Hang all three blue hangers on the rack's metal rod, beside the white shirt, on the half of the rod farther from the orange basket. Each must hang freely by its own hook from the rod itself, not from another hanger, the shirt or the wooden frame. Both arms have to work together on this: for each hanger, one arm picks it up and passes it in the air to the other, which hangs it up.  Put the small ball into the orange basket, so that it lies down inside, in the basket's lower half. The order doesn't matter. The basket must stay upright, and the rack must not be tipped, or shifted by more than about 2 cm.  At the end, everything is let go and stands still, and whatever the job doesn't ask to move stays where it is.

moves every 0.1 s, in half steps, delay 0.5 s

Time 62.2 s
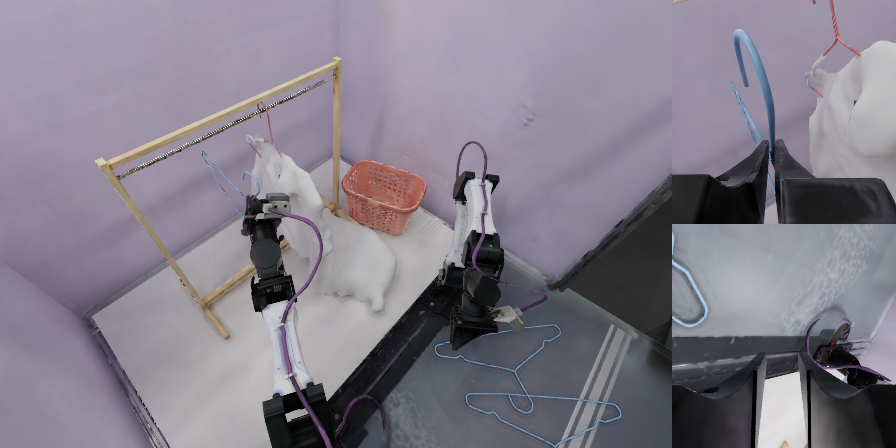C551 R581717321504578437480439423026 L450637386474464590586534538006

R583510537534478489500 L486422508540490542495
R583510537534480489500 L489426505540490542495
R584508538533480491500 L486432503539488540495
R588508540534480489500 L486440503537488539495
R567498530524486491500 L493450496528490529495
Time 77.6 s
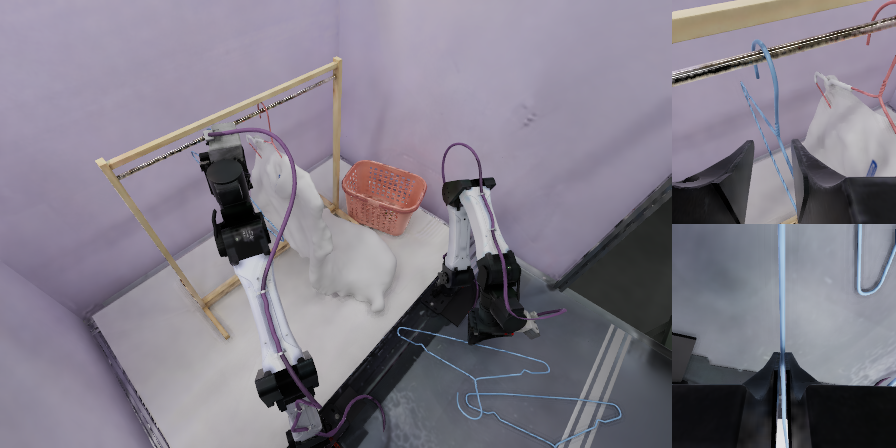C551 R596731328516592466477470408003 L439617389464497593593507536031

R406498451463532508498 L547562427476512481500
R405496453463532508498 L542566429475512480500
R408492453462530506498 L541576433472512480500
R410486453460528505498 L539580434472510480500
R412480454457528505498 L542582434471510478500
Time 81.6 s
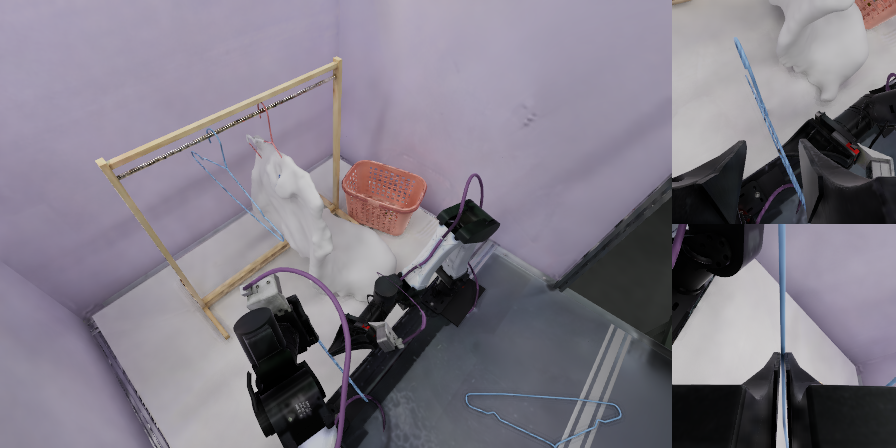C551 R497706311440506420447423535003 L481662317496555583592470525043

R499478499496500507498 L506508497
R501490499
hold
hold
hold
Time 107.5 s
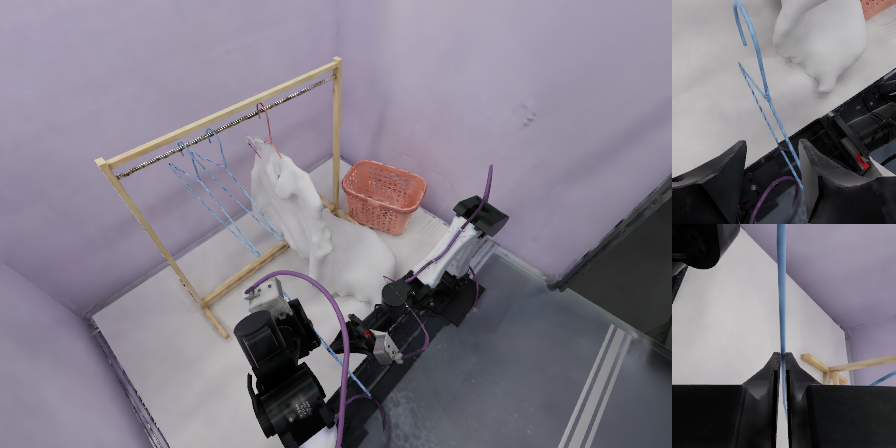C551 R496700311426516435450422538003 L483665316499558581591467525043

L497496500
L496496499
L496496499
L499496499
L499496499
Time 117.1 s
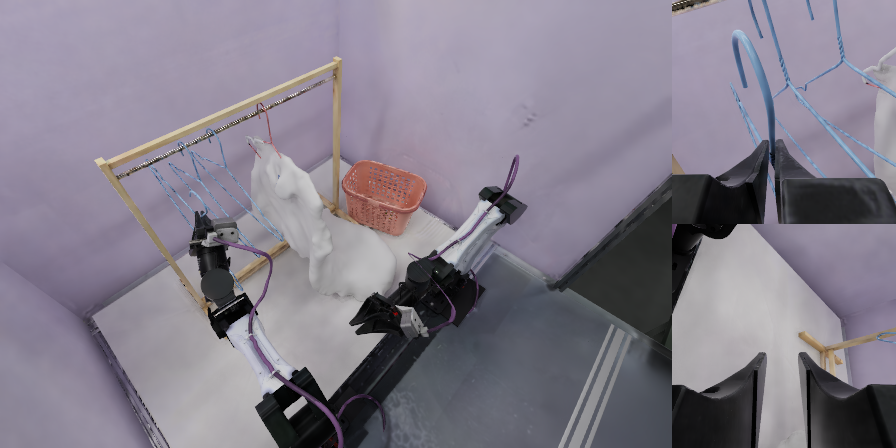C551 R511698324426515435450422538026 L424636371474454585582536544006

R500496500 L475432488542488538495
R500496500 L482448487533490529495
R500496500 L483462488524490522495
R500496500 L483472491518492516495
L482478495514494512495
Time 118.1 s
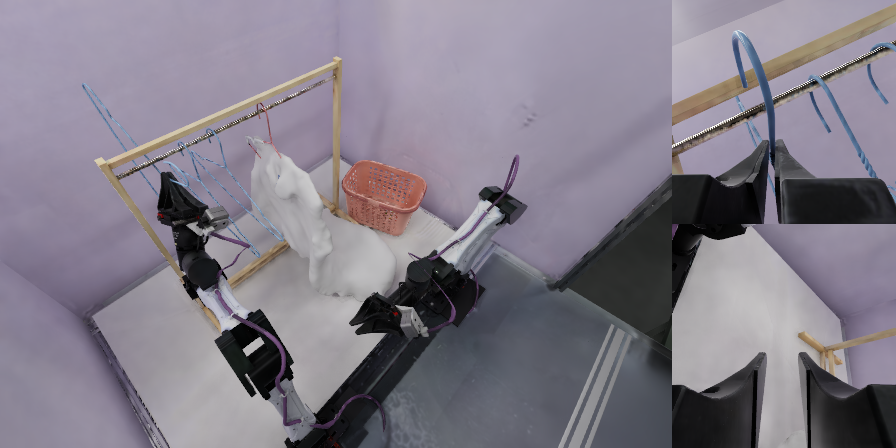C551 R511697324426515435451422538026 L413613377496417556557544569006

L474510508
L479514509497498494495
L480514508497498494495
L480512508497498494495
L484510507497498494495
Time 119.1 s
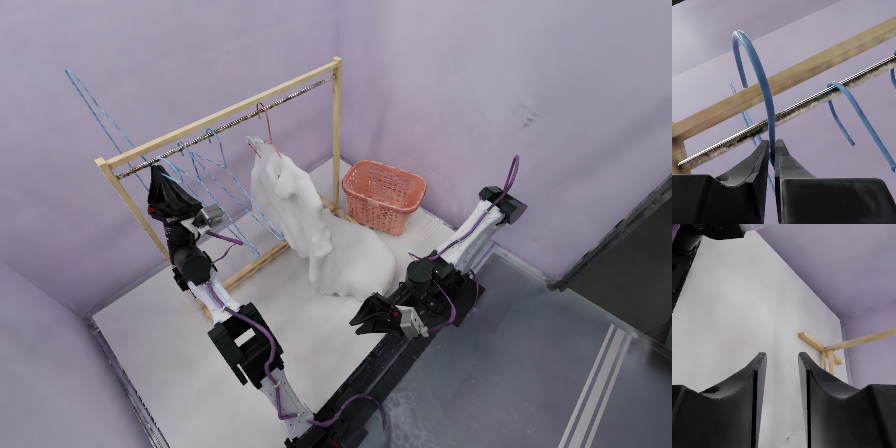C551 R511697324425515435451422538026 L410610377501413550552543574006

hold
L503498497
L503498497
L503498497
L504498499
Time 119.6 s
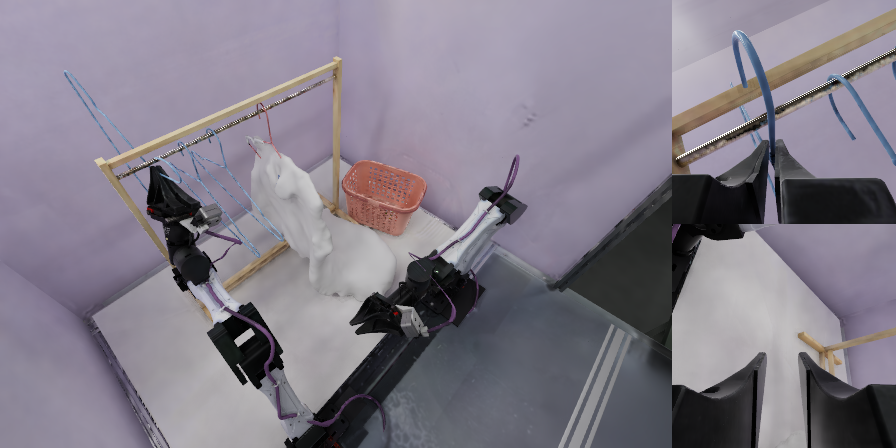C551 R511697324425515435451422539026 L409611378500414551552543574006

L504498499
L504498499
L503498497
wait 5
L504498499
L504496499
L503496497
L503494497
L503494497
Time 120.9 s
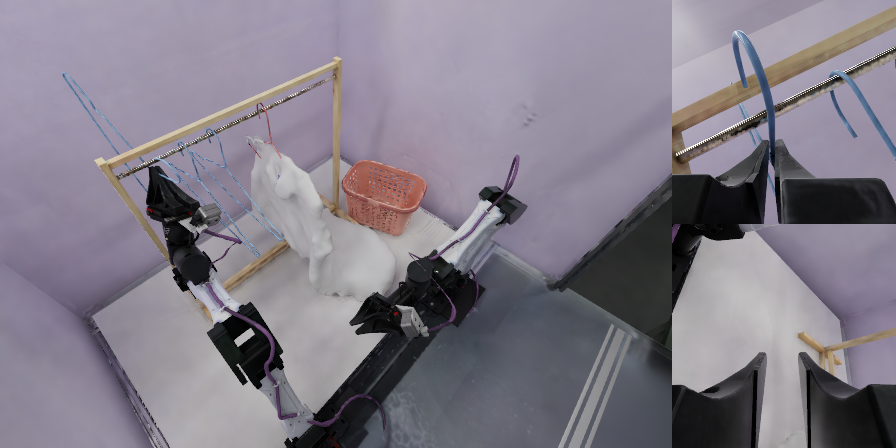C551 R511697324426515435451422539026 L409611378499414551552543574006

L503494497
L503496497
hold
hold
hold
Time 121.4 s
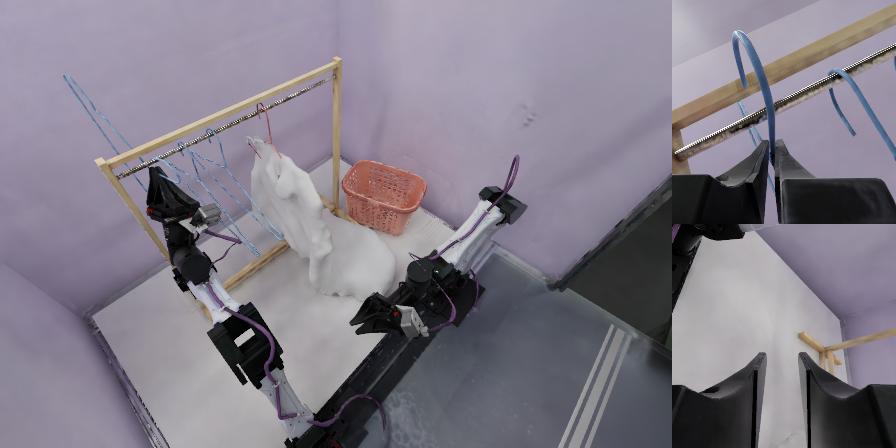C551 R511697324426515435451422539026 L409611378499414551552543574006

hold
hold
L492502500501500496495
L486500497506498492495
L479506504500498489495
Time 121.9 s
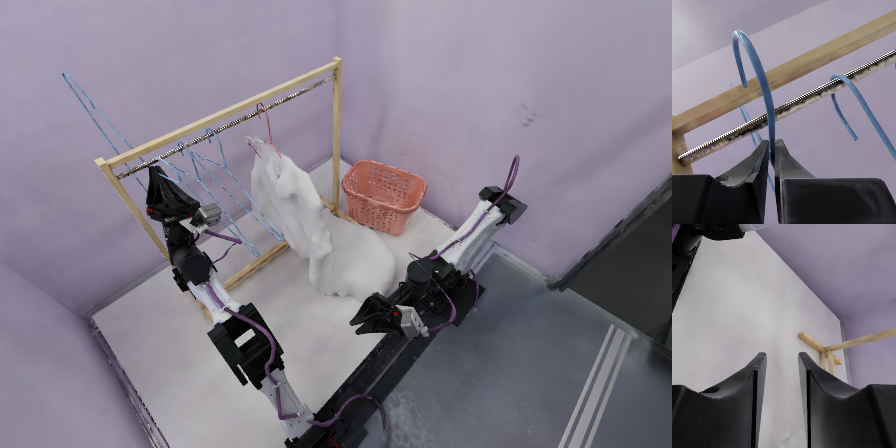C551 R511697324426515435451422539026 L409610377499414550552543574006

L473512512497498486495
L470520521490498484495
L470524526488498484495
L468526528486498483495
L468528528486500483495
L471522522489500486495
L473516518492500489495
L474514516490500484495
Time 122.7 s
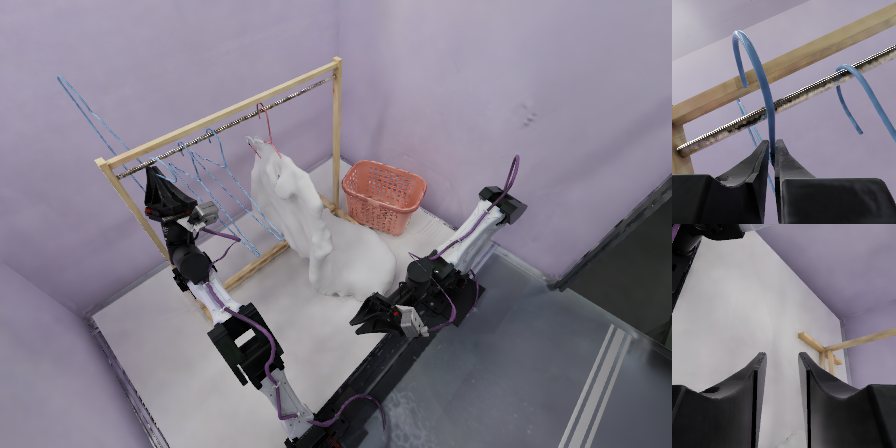C551 R511697324426515435451422539026 L407611378494415552553541574006

L474514516488500479495
L483514508484500469495
L496512499480500461495
L507510490478500457495
L509510489478500454495
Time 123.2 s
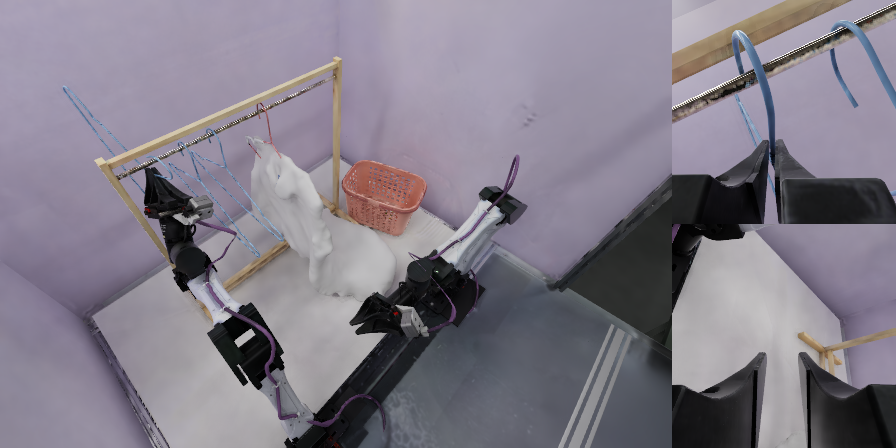C551 R511697324426515435451422539026 L402616383487420559556543571006

L509520497477502453495
L505536509473506449495
L504538510473508449495
L505536509473510449495
L508534509474514450495
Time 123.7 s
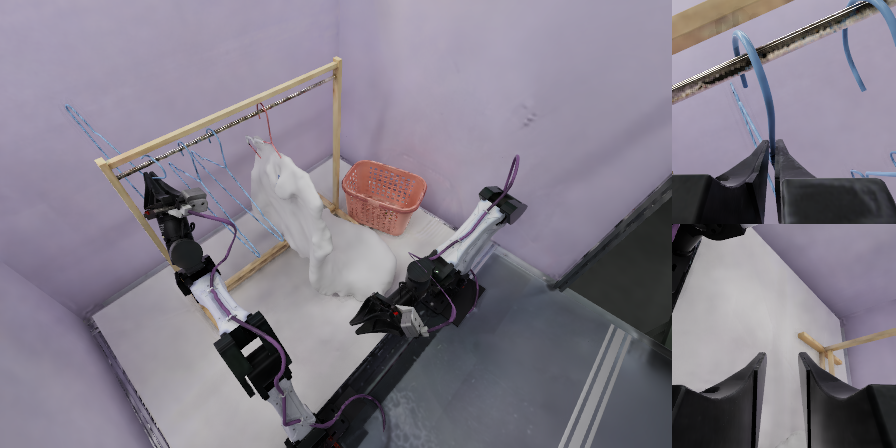C551 R511697324426515435451422539026 L400618382473431567562541567006

L511528509474518453495
L517514506477522456495
L521506502477526459495
L527500499478526460495
L526500495477526461495
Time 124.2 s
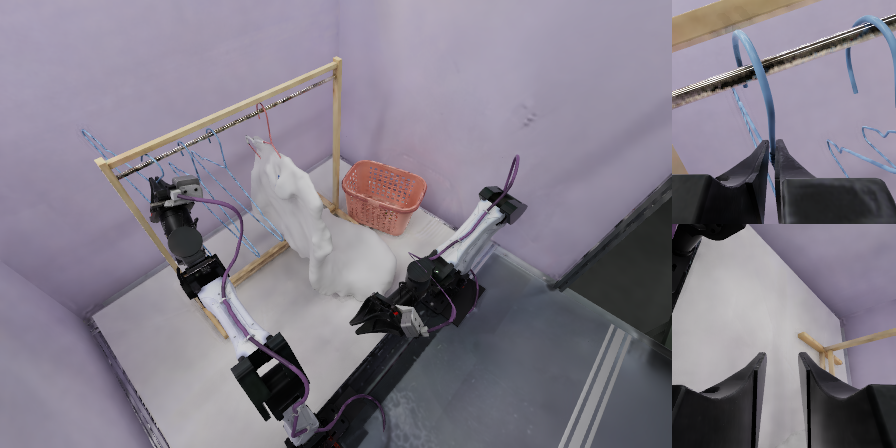C551 R511697324426515435451422539026 L403621380458453578573533560006

L521502496482520470495
L521508499481520471495
L517518503481520471495
L514518503479518473495
L505518509486514480495
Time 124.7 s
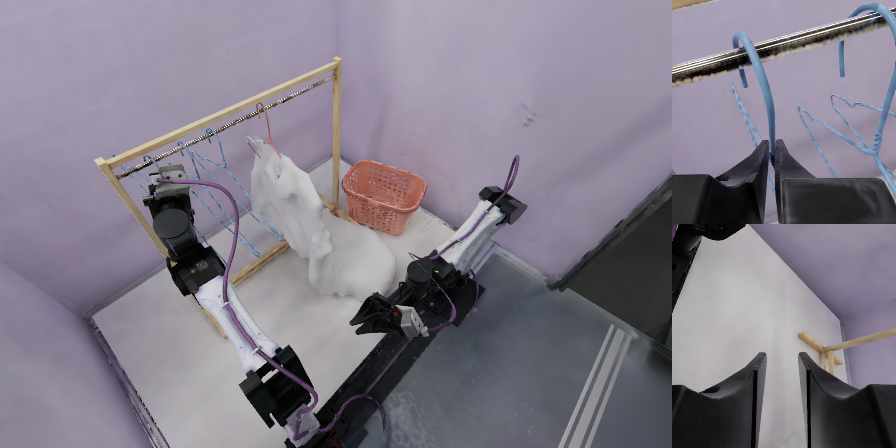C551 R511697324426515435451422539026 L405624380457478587585521548006

L498526516490510484495
L494526520496508490495
L490516521499506493495
L488506520503506497495
L488502520504506499495
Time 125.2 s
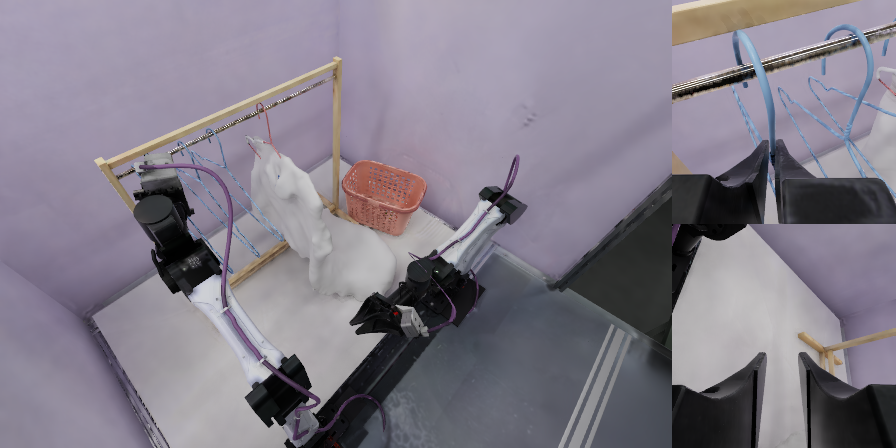C551 R511697324426515435451422539026 L410622376462494592591513539006

L491500517504504499495
L494492511504504501495
L497492506
L499492501
L501490499
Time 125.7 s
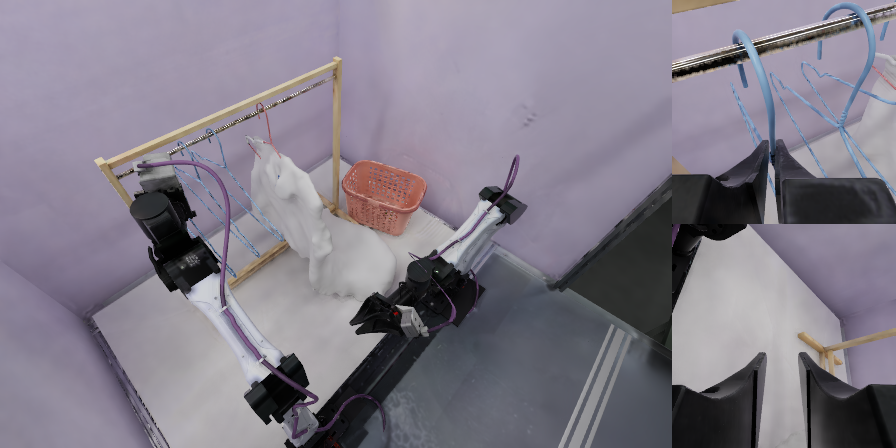C551 R511697324426515435451422539026 L411625377464501593593509536006

L501492499
L501492499
L501494499
L501494499
L501496499
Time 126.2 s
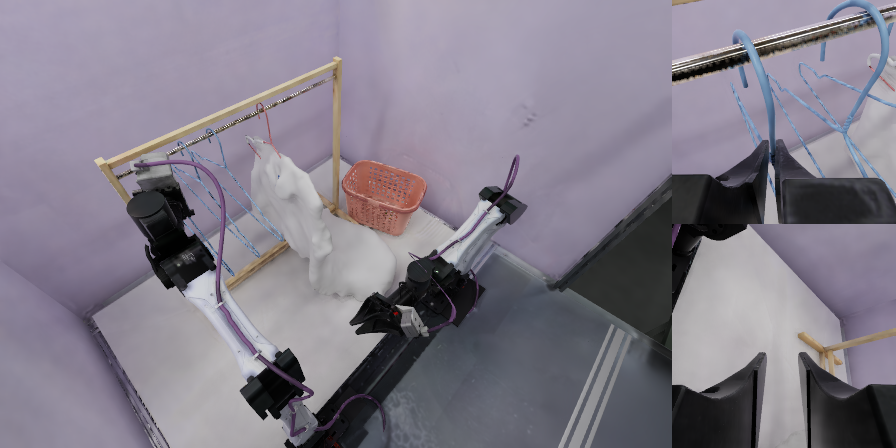C551 R511697324426515435451422539026 L410626379466500594594508534006

hold
hold
hold
hold
L501498499500498500526
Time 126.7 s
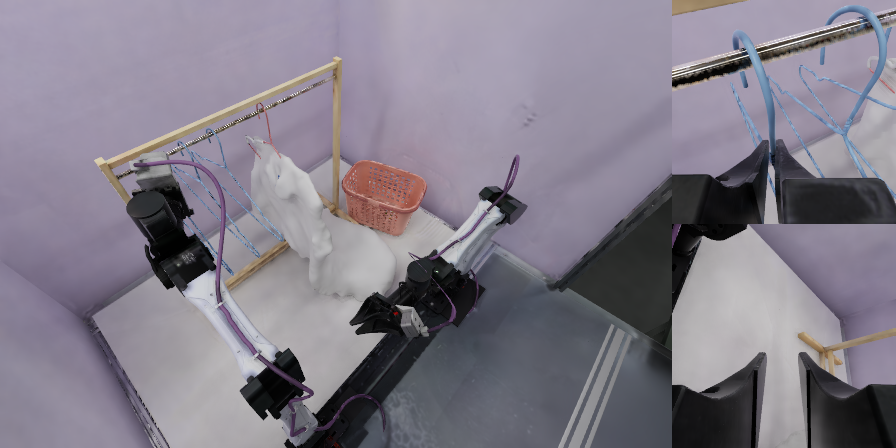C551 R511697324426515435451422539026 L409625379466499594594508534006

L501498499500498500526
L501498499500500500523
hold
hold
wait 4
L504496490
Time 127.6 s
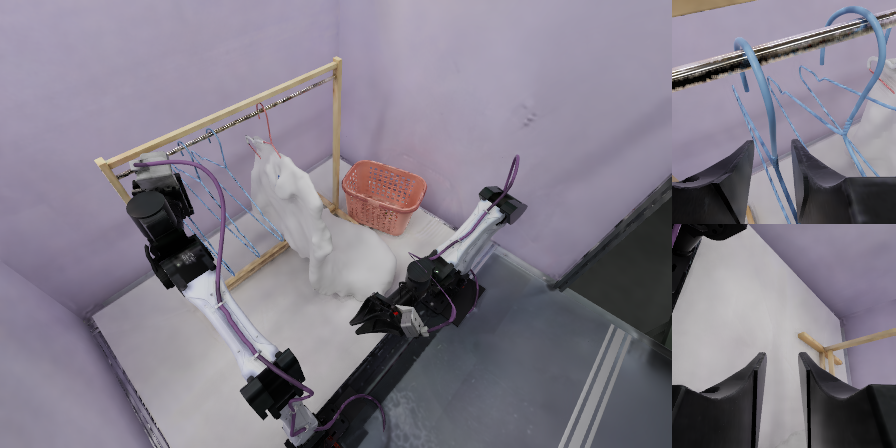C551 R511697324426515435451422539026 L409625379466499594594509534031

L507492485
L518482464
L525474442
L534470423
L541478413
L529504441496502496500
L522524454492502491500
L513538468490504487500
L506548469489502486500
L503546477489502486500
L509536478490502487500
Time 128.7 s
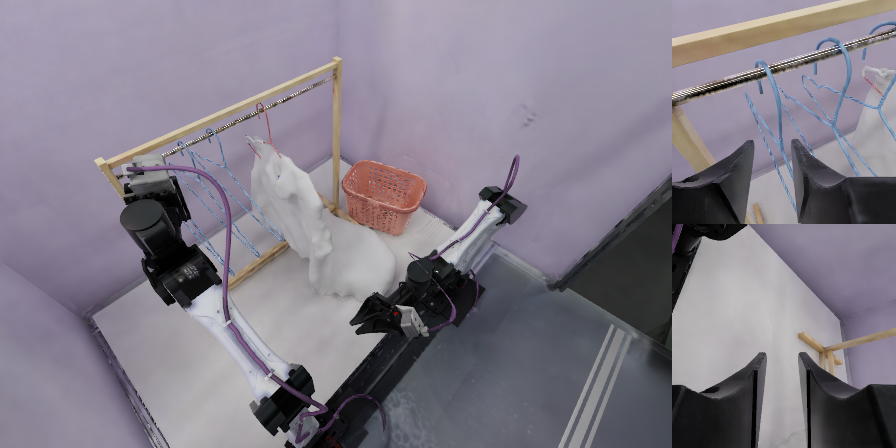C551 R511697324426515435451422539026 L414615366464493593592512536031

L510530482492504489500
L509534480492504489500
L507534482492502489500
L506536486493502487500
L504536487493502487500
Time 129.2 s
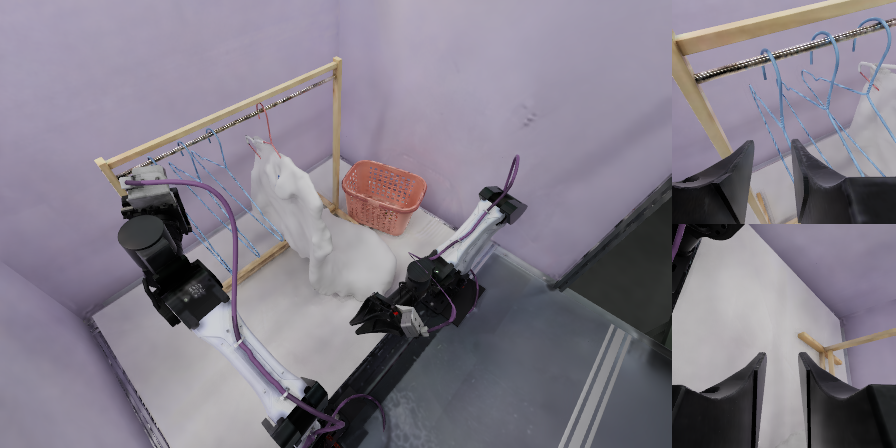C551 R511697324426515435451422539026 L417614359464494593592512537031

L502538487492502486500
L499540490492502486500
L497540494492502486500
L497540500493502487500
L497540503493502487500
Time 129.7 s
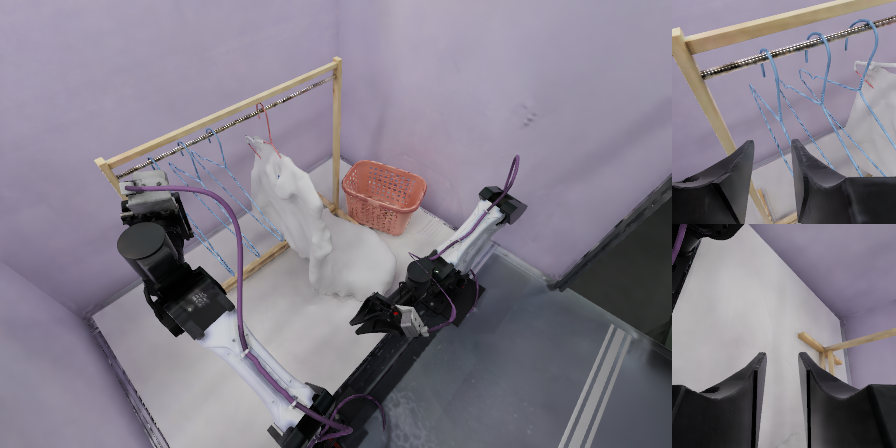C551 R511697324426515435451422539026 L420612354465493593592513536031

L494540506493502487500
L493538504493502487500
L493538504493502487500
L493534504493502490500
L496526504495500491500
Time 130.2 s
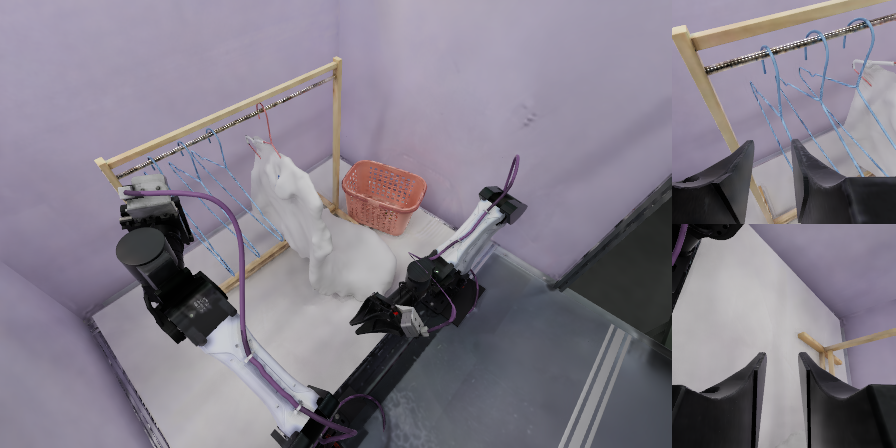C551 R511697324426515435451422539026 L421612352465493593592512536031

L499512501
L499504501
hold
hold
hold
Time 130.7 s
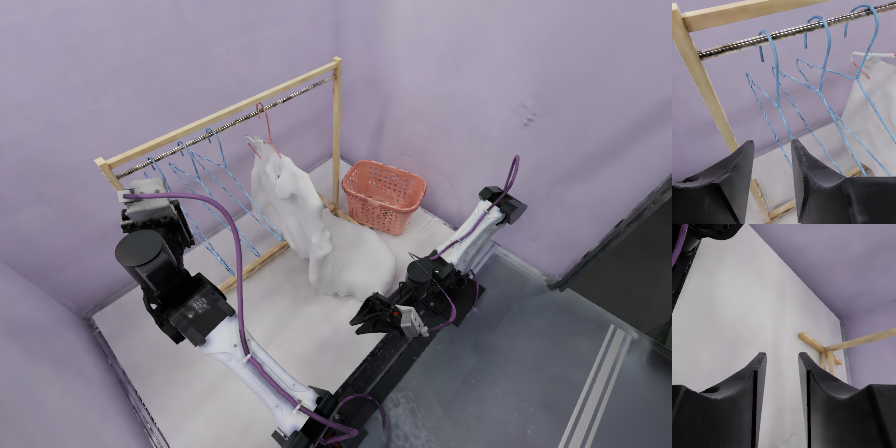C551 R511697324426515435451422539026 L420616352465497594593509535031

hold
hold
hold
hold
hold
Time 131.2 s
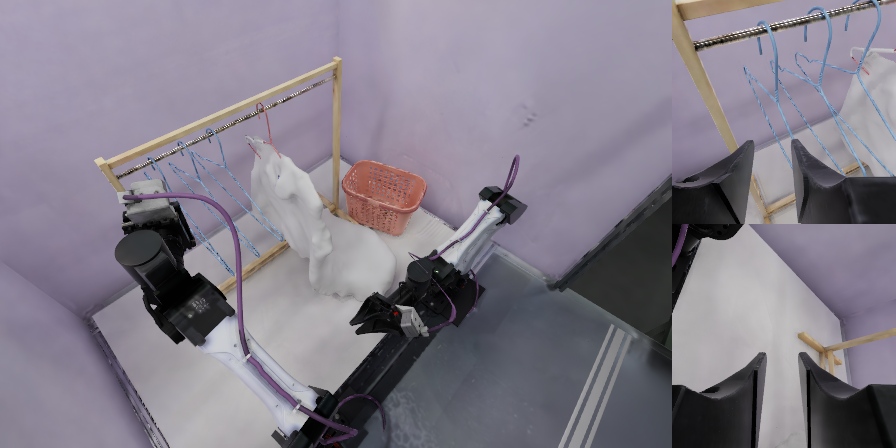C551 R511697324426515435451422539026 L420617352465499594593508535031

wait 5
L501494499
L501494499
hold
hold
hold
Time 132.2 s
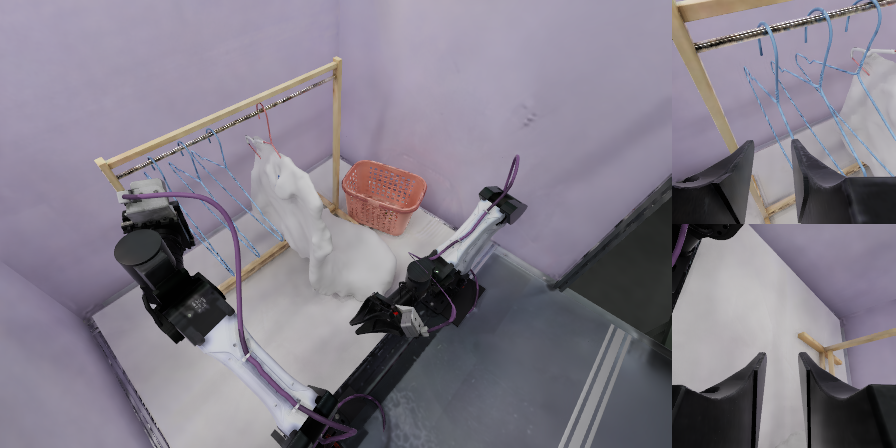C551 R511697324426515435451422539026 L420617352465499594593508535031

done
